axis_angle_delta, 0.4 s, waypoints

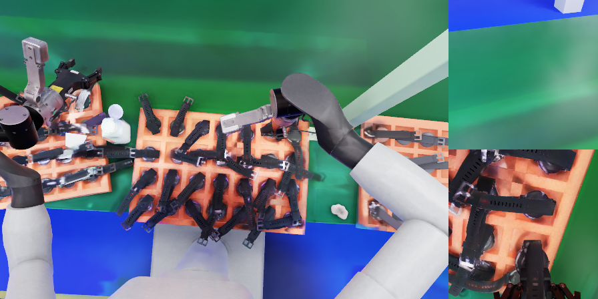R 433 -195 104, 0 1 -100, 98 20 0, 19. L 566 314 148, 77 -24 -59, -28 -96 3, 71. Camera 244 -70 1010, 13 1 -99, 3 -100 0

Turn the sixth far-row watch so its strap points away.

right position: 0.1 -0.3 0.1; rotation: -0.01 -0.01 1.00 48.2; gripper: 0.0
